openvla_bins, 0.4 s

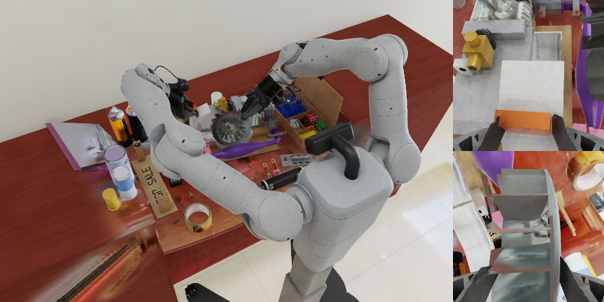R 56 -124 1297, -68 67 30, 14 51 -85, 46. L -114 -147 1308, 56 22 80, 39 78 -48, 37. Camera 1178, 0 -65 -76

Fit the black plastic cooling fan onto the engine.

128 125 144 147 133 108 2 128 128 128 128 128 128 92
